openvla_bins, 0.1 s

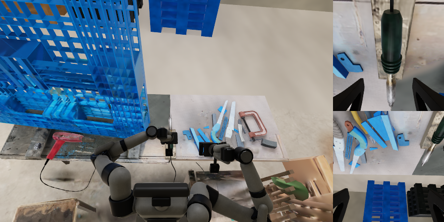R 227 189 986, -2 3 100, -100 -1 -2, 89. L 24 192 1208, 10 36 93, -99 5 9, 55. Camera 1250, 1 -57 -82

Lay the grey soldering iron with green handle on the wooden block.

128 128 128 128 128 128 252 128 127 127 129 128 128 158
